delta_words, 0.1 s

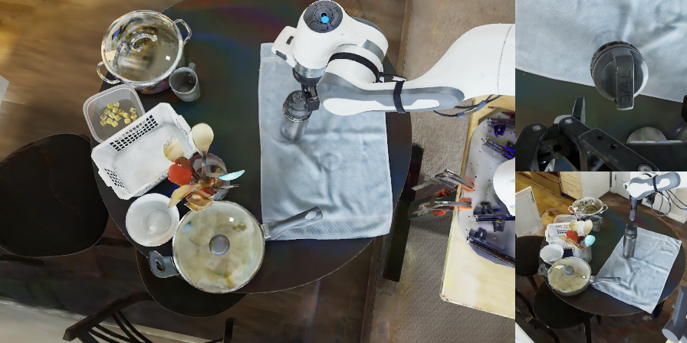R 120 1059 430, 1 100 -1, 24 -1 -97, 89. Camera 1383, 0 98 20, 100 0 0

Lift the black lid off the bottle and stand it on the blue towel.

R left 4 down 1 away 2 tipaway 0
